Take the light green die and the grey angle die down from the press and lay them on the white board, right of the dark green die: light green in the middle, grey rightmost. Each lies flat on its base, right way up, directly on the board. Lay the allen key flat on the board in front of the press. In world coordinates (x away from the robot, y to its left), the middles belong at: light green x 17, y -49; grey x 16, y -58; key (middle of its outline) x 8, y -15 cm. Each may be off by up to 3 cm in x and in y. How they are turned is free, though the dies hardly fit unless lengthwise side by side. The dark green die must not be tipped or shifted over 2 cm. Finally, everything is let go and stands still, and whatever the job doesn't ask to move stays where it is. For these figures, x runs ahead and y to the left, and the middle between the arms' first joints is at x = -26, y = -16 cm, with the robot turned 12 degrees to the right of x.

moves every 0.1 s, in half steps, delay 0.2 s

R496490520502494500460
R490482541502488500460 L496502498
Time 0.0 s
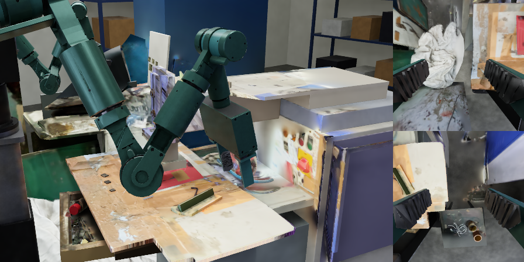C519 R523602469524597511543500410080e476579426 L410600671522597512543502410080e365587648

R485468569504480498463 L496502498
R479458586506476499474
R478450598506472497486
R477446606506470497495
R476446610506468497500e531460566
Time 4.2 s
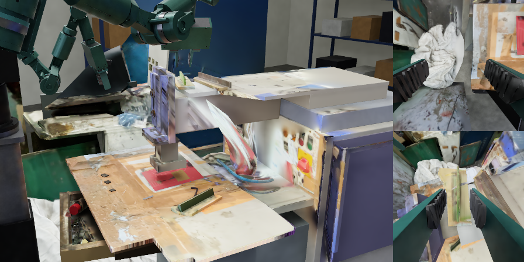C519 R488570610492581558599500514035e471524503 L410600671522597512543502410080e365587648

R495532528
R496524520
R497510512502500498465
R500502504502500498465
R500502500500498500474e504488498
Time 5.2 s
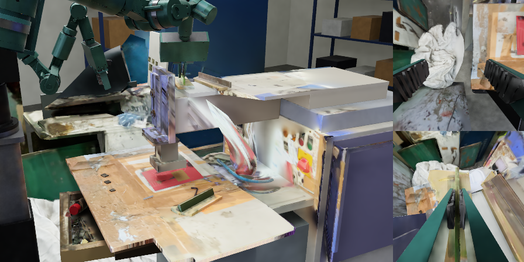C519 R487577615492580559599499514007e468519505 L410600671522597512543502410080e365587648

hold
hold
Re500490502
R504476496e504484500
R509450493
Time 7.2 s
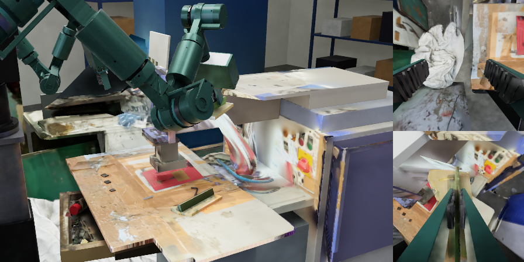C519 R517590545533581549583500444007e482568452 L410600671522597512543502410080e365587648

R499614434498532500494e431568447
R496618445500530502494
R495620453500524502494
R492624461500520502494
R491626467500518502494
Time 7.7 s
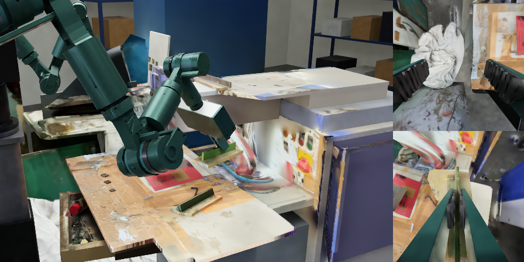C519 R519616530545581538564500423007e469582440 L410600671522597512543502410080e365587648

R488616479500512502494
R487604489500506502494
R488578497500504502494
R488554501
R489526505
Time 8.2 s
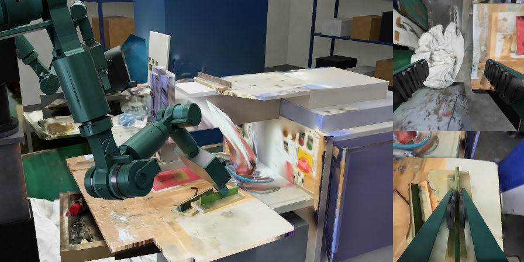C519 R519645523550581531554499416007e457588434 L410600671522597512543502410080e365587648

R491510505
R493502507
R491502507
R491502507
R491502507
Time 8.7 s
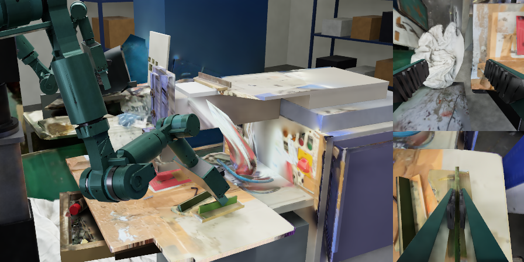C519 R519647523550581531554499416007e455589434 L410600671522597512543502410080e365587648

R495502506
R498500504
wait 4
R500516500
R500530500
R498528500
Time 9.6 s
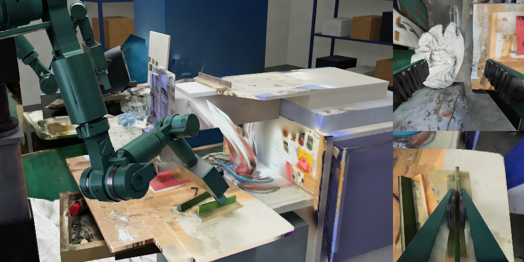C519 R519647523549581532555500416007e455589434 L410600671522597512543502410080e365587648

R500522500
R500518500
R500516500
R500510500
hold
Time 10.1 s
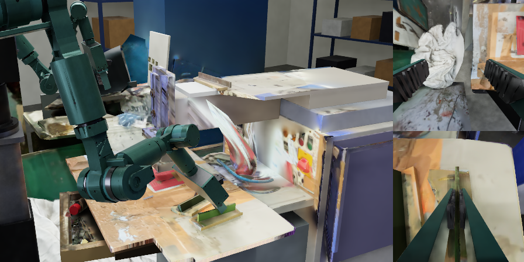C519 R518654523549581532555500416007e454589435 L410600671522597512543502410080e365587648

hold
hold
R500500500500500500520
R500498500500500500520
R500498500500500500514
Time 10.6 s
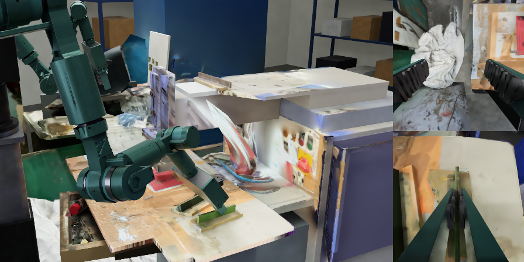C519 R518654523549581532555500416011e454589435 L410600671522597512543502410080e365587648

hold
hold
hold
R498476500
R500450500
R502418504502498498523
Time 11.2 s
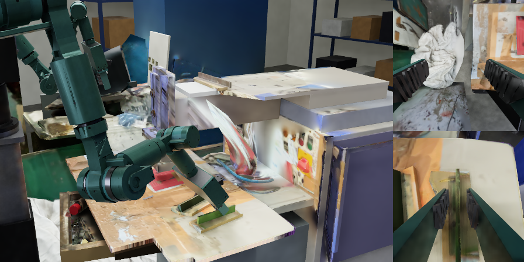C519 R518650524549581532555500416026e456589434 L410600671522597512543502410080e365587648

R501398506502494498523
R503384514504482496515
R502376522509474495500
R503374526511468495500
R505374529511464495500
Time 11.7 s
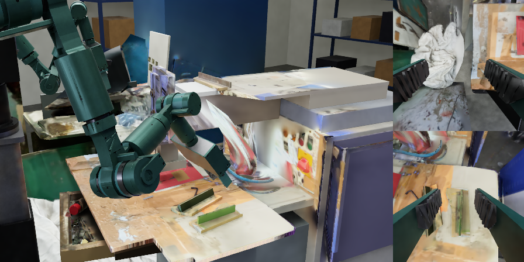C519 R518622528546578543567502425049e466583432 L410600671522597512543502410080e365587648

R504374535511464495500
R504376541513464495500
R502382555513464493500
R501388564513464493500
R500396578513464495500
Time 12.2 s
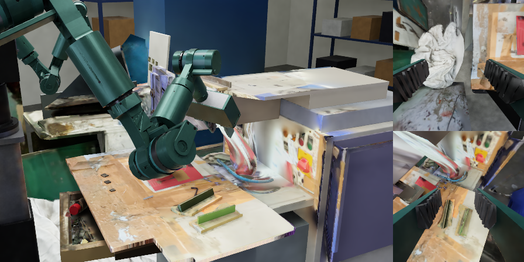C519 R518590539531570564588505453049e482572434 L410600671522597512543502410080e365587648

R499402588511466495500
R496414600511468495500e526458583
R493422608511468495500e515458592
R492430612510468497500
R492434616510470497500
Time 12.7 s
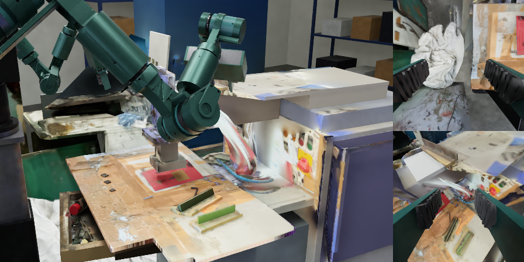C519 R518570561514563576598503479049e491560449 L410600671522597512543502410080e365587648

R492440618510470497500
R490442620510470497500
R489474607510474497500
R486506597508478497500
R489528565504486500500
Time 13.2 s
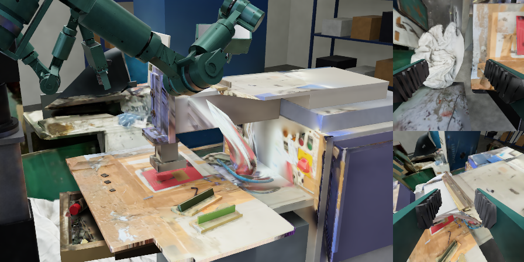C519 R517556591494555583600500507049e491546471 L410600671522597512543502410080e365587648

R490528541504492500500
R496514518
R497504506
hold
hold
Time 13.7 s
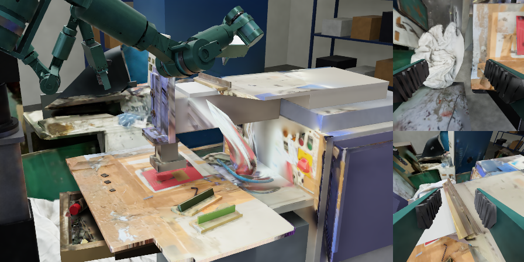C519 R515563601489554583599499514049e487541482 L410600671522597512543502410080e365587648

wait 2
R499514514502500502500
R497528528506498501500
R494538536508498501500
R492542539506500503500
R492540535
R493534529
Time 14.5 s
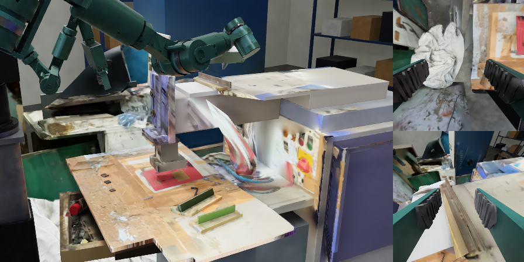C519 R514571608488550585599499515049e484538487 L410600671522597512543502410080e365587648

R496524524
R494520517
R497508510502500500460
R500502504502500500460
R500502500500500500460
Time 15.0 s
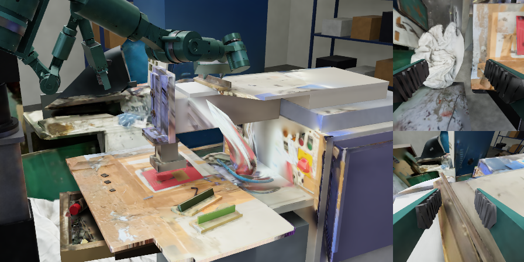C519 R514576613488550586599499515040e481534492 L410600671522597512543502410080e365587648

R500500500500500500471
R500500500500500500483
R500502500500500500493
R500500500500500500494
R500500500500500500494
